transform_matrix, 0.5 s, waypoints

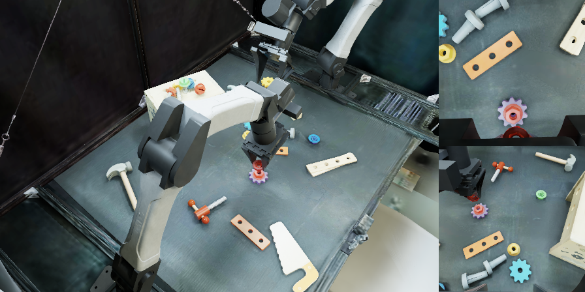R 84 -178 157, -5 72 -70, 100 6 -1, 58. L -29 33 74, -1 -32 -95, -100 3 0, 30. Camera -329 597 833, 41 -54 -74, -79 -61 0
right matrix: -0.033 0.998 -0.046 0.084 0.696 0.056 0.716 -0.178 0.718 -0.008 -0.696 0.157; gripper: 0.058
left matrix: -0.029 -1.000 -0.010 -0.029 -0.947 0.031 -0.321 0.033 0.321 0.000 -0.947 0.074; gripper: 0.030

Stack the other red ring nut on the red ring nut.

right matrix: -0.033 0.998 -0.046 0.085 0.696 0.056 0.716 -0.178 0.718 -0.008 -0.696 0.157
left matrix: -0.028 -1.000 -0.008 -0.026 -0.946 0.029 -0.323 0.021 0.323 -0.002 -0.946 0.070; gripper: 0.000
